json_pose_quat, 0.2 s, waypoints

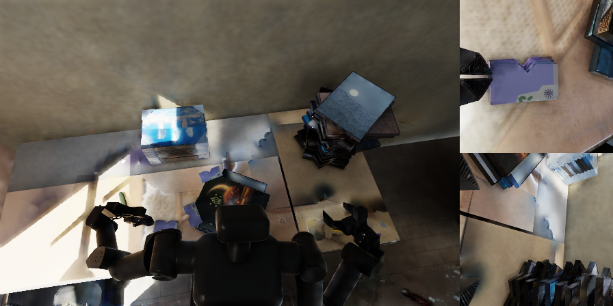R 264 -450 306, 75 30 -59, 36 -93 -2, 103. L 234 445 54, -7 -49 -87, -99 14 0, 4. Camera -101 36 1538, 46 -1 -89, 1 -100 1
{"right": {"position": [0.264, -0.450, 0.306], "rotation": [0.091, -0.877, -0.160, -0.445], "gripper": 0.103}, "left": {"position": [0.234, 0.445, 0.054], "rotation": [0.192, 0.634, -0.731, 0.166], "gripper": 0.004}}

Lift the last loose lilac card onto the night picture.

{"left": {"position": [0.230, 0.431, 0.055], "rotation": [0.209, 0.631, -0.725, 0.179]}}
